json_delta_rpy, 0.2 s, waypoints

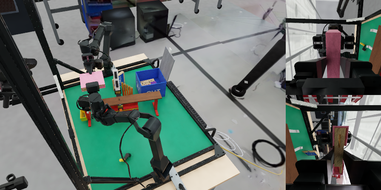R -184 33 294, 13 99 4, 2 -4 100, 20. L -172 130 298, -14 -99 -4, -2 4 -100, 28. Camera -272 -810 1052, 29 64 -71, 91 -41 0

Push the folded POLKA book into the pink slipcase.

{"right": {"position": {"x": 0.6, "y": 2.9, "z": -0.2}, "rotation": {"roll": 0.1, "pitch": 0.2, "yaw": -0.8}, "grip": 0.00}, "left": {"position": {"x": 0.5, "y": -0.5, "z": -0.8}, "rotation": {"roll": -0.3, "pitch": -0.3, "yaw": -0.6}, "grip": 0.00}}
